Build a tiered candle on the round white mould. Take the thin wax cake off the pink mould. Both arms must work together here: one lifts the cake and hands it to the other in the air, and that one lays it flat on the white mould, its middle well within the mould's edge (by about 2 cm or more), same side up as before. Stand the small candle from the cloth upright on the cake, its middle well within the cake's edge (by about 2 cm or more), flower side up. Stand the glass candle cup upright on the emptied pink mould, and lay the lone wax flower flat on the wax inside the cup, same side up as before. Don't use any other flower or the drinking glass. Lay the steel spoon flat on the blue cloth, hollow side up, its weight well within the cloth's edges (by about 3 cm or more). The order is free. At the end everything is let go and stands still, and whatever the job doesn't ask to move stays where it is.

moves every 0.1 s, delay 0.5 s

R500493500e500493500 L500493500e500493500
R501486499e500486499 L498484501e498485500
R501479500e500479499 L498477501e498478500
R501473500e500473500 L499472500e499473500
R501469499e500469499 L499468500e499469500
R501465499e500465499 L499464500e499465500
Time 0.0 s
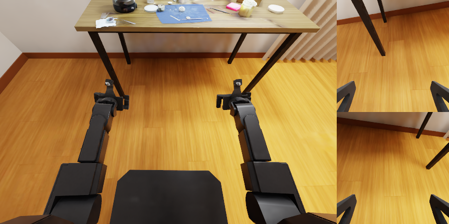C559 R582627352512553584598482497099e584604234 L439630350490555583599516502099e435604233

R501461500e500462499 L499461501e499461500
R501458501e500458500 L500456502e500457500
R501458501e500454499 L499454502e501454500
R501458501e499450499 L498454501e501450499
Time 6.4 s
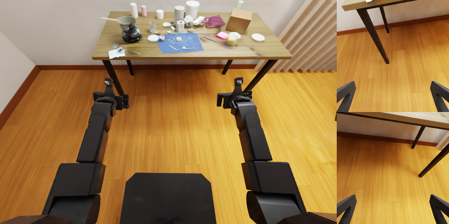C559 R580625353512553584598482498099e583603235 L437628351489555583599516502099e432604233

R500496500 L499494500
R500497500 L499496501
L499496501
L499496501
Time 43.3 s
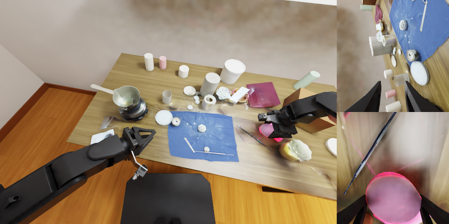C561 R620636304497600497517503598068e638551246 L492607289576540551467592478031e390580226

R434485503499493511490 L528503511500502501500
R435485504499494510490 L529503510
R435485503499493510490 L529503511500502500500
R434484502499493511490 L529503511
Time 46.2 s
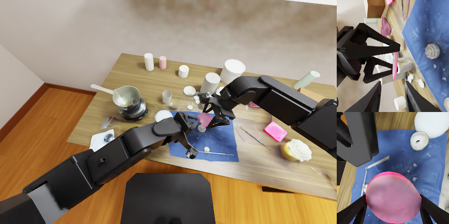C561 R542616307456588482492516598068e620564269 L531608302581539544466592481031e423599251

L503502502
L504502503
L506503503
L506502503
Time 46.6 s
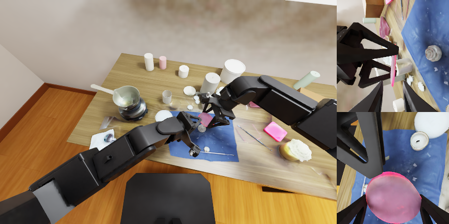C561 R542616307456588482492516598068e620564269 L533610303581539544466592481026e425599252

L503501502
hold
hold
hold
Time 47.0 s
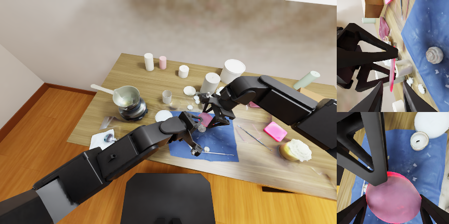C561 R542616307456588482492516598068e620564269 L535612304581539544466592480026e427600253

hold
L499499500500500500474
L499499500500500500474
L500499500500500500489
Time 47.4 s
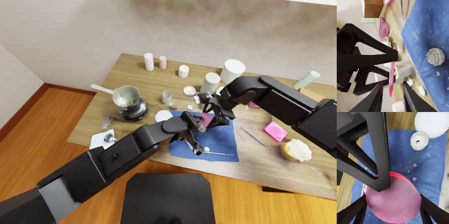C561 R542616307456588482492516598068e620564269 L536612305581539544466592480026e428600253

hold
hold
hold
hold
hold
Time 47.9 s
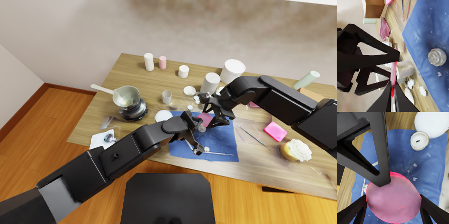C561 R542616307456588482492516598068e620564269 L537612305581539544467592481003e428600253

hold
hold
R500499500500500500522
R500499500500500500522
R500499500500500500515
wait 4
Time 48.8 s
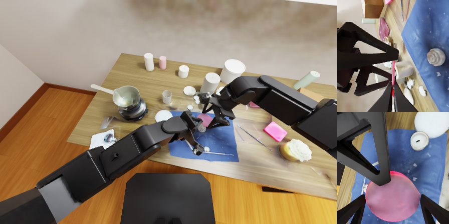C561 R542616307456588482492516598080e620564269 L536612305581539544466592480001e428600253

R506487502 L492500502
R512476505 L484502505500498500499
R515482506501510496500 L473505509500495500499
R517494503501520492500 L465507510500494500499
R510505492500521492494e516494482 L462508510499493500499
R505510489500522492494e511498484 L463509507498493500499
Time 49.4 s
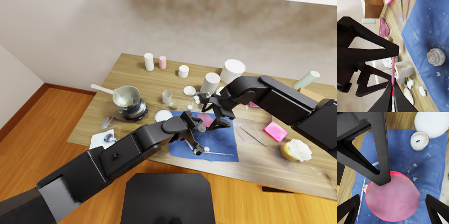C561 R542615307455588482492517598088e621563269 L537612305581539544466592481002e428600253

R505511487499522491492 L464507508498494500499
R503514485499522492495 L464507509498494500499
R502514486499522492493 L463507510499493500499
R499512489499522493500 L463510508498493500499
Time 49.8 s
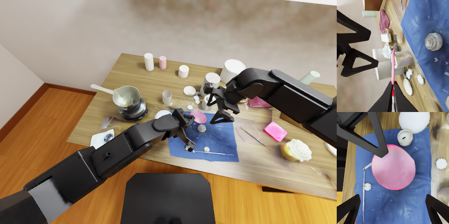C561 R544610311457590489508516598088e624560268 L529613309580537548467593482002e423598252

R494510491500521494494e491512498 L462512508498493500499
R492511490500521495500e488512503 L461512509498493501499
R495514489500520493494 L467517509498494501499
R494514491499520494500 L473520509498495500499
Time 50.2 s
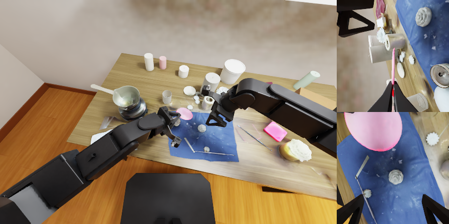C561 R547616310470595505550511586077e625563263 L514615314575537555469593479002e413595247

R490528489497509498500 L484525507497496501499
R492537493e491507503 L492526505497498501499
R504535497497501498500e496500504 L498520502
R508525498497501496500 L500514500
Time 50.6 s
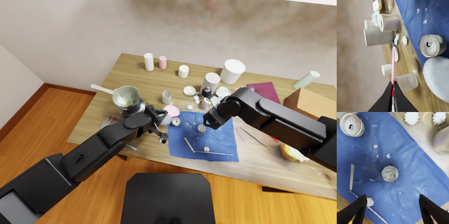C561 R548620310486598515579502561069e622568262 L501618318570537561471593476002e407592243

R505508503 L503505500
R502503501 L502501499
R501501500
hold
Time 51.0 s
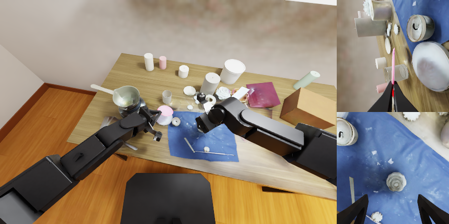C561 R544630308489598516586501552066e616574263 L495626322568538563472592474002e406592242

hold
R502501500
hold
hold
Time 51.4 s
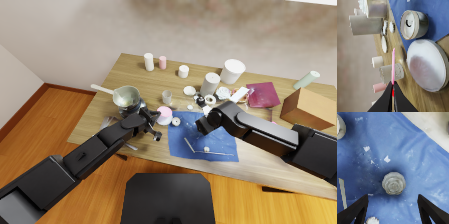C561 R545634308491599514586500551066e616574263 L495628323567539563472592473002e407592242

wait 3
R500505501 L500505498
R500510502 L499510498
R499513501 L498513498500499500499
R498512499 L498513497
R499510499 L499511497
R499507497 L500507498
R500507496 L500506498
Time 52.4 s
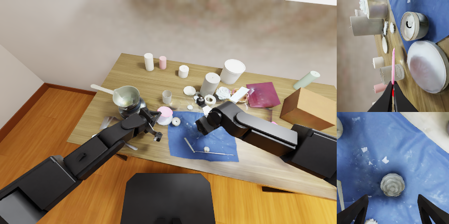C561 R546635309491598515586500551066e615575263 L495628323568538563472593474002e407593242

R498509496e499499502 L501506497
R498511496e498499502 L500508496
R499509497 L500508496
R499502501 L501506497
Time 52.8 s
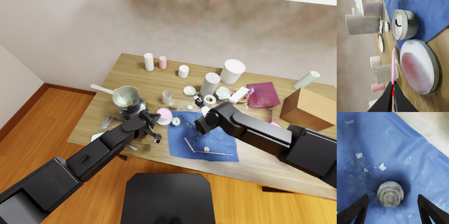C561 R545639310492598516586499550066e614576264 L494632322567538564473593474002e408593241

L501503498
L501501498
L501500498
L501500498
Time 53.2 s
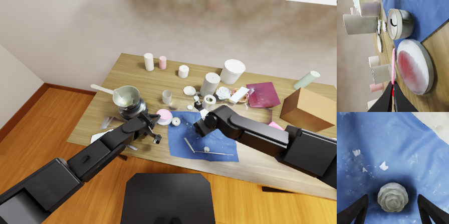C561 R545642309492599514586500551066e614576264 L494634322567537564473593474002e408594240

L501500498
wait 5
R500499500500500500465 L500499499499500500531
R500499500500500500465 L500500499499500501531
R500499500500501500479 L500497501500499500522
R500499500500500500493 L500496502
R500499499500500500493 L500497501
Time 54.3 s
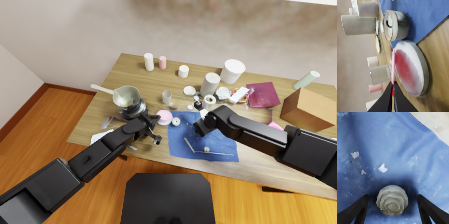C561 R545643309492599514586500551066e613576264 L494635322567538564473593474002e408594240

R501499500500500500493 L499497501
L500497501
L500498501
hold
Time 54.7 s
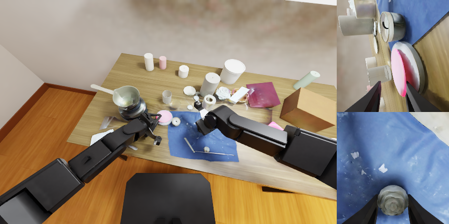C561 R545643309492599515586500550038e613576264 L494636321567539564472592473031e408594240

L500498500
hold
L501498500
L501498500
L501498500
L501498500
L501498500
L501498500
L501498500
L501498500
L501498500
L500498500
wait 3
R500493500 L497498497
R500487500 L494498495
R498477501 L488497490
R497468503 L484496488
R491465508503500501490 L479487488
R486467510503500501490 L480476489501500500500
R473475512503498501490e485492525 L480468489500500501500
R460482514503497502490e474495531 L478470488497499502500
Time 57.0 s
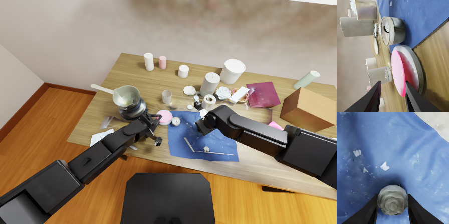C561 R545642308492599513586500550039e613576265 L495636319567539563472592473031e408594239

R454489512501495502490 L474478488489497506500
R457495510500497501490 L470489488480494511500
R464499512 L470488491480494511500
R463498514e466493528 L471487494481494510500
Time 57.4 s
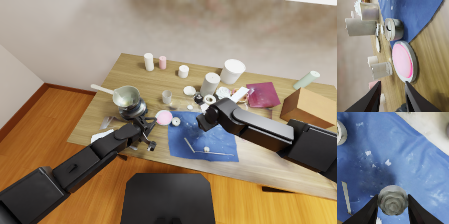C561 R543632310494599513587499548038e612574268 L489631314567540562472592471031e401590235

R462496515501499500490e466489529 L467487500482493512500
R463495516502497499490 L465490500481492512500
R463497514 L467491501481492511500
R463499512 L468493502480491511500
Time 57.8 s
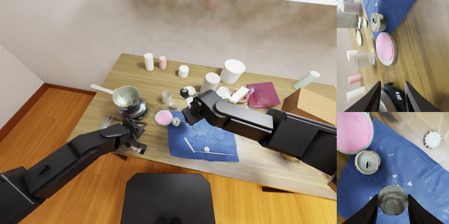C561 R527628314490599514585501552038e601574279 L478630305557564552464576446031e393583233

R466504513501499499490e465491519 L469497502479490511500
R469508513e467490517 L468502504478487510500e479468536
R484515510 L456520502479491515505e465453539
R493522505 L455530498483494516505
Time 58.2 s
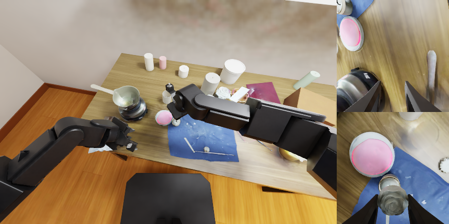C561 R512627320490598514585501553038e588572288 L464629297538588529458544421031e392581236

R500520500 L484525496490496506500
R500516495 L497520498496499502500
R496507495 L497510503e499495506
R496502497e497497502 L496504501e495490506
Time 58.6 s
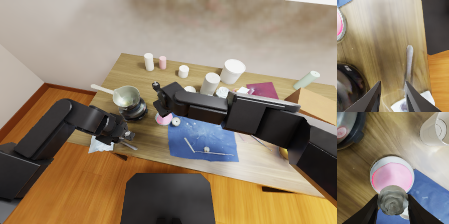C561 R500629324490598515584500554038e576571294 L457627295526596505463515408032e395583243

R496501497 L489502500499501504500
R497500499 L491498508
R497497501 L493498508
R497497501 L493499506
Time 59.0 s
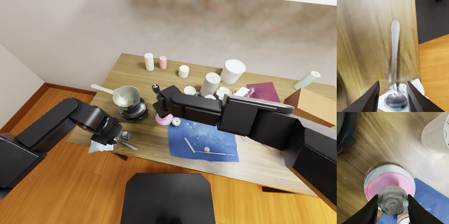C561 R500635326491598516585499553038e574573293 L452635293519598495466502406035e391577248

R497497501 L494500504
R498497501 L495500502
R499498501 L497499502
L498499501
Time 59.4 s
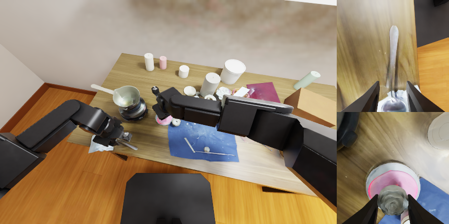C561 R499637324491599514584500554038e574573293 L452636292519598494466501406035e391576249

hold
hold
hold
R501502500499499500490
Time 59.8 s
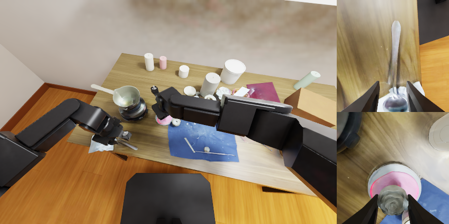C561 R499636324491598515584500554038e573573293 L451636293517598494466501406035e390575249

R502504500
R503506500
R503507499
R503509497
R502509497
R501507495
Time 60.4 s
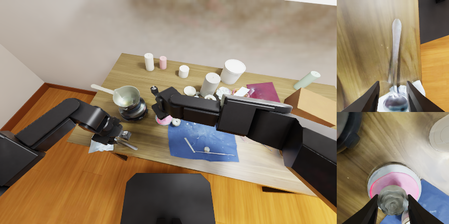C561 R499637325491599514584500555038e573573293 L450636294517598494466500406035e390575250

R500506493
R499505493
R500504493
R500504493
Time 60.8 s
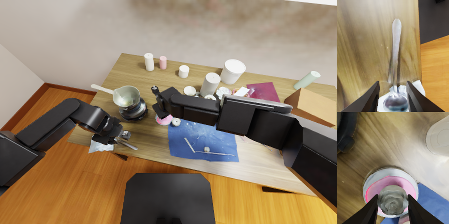C561 R499638326491598516584499555038e573573293 L450636294517598494466500406035e390575250

R500503495
R500501498
hold
hold
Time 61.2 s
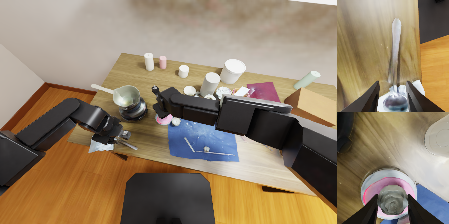C561 R500639327491598516584499554038e573573293 L450636294517598494466500406035e390575250

hold
R500499499500499500526
R500499500500499500526
R501499500500500500519
